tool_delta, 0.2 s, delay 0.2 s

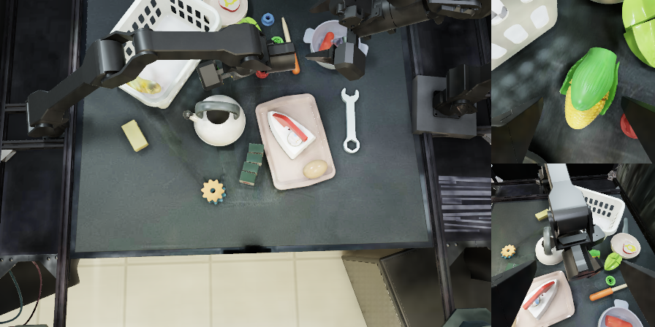R 119 657 373, -76 64 9, 11 -1 99, 86. L -28 932 435, -13 92 37, 94 -1 35, 78. Camera 961, 0 98 20, 100 0 0

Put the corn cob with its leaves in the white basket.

L503509505498501500500
